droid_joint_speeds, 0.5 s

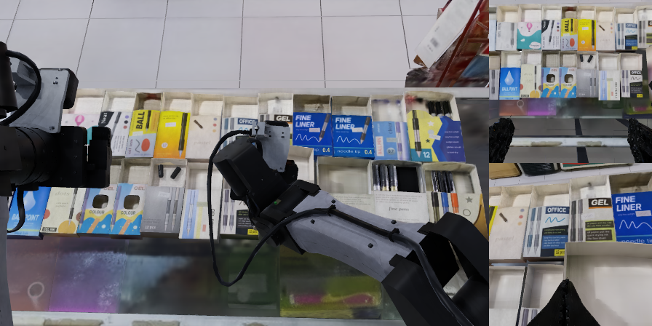R joints 45 107 64 -6 27 38, 385 45 93, 74 9 -67, -1 -99 -15, 1. L joints 12 76 99 -84 6 11, 271 273 327, 49 1 -87, -1 -100 -2, 94. Camera -16 19 846, 47 6 -88, 3 -100 -5

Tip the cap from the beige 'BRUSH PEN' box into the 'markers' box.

[0.00, 0.05, -0.04, 0.09, 0.00, 0.01, 1.00, 0.00, 0.00, 0.00, 0.00, 0.00, 0.00, 0.00]
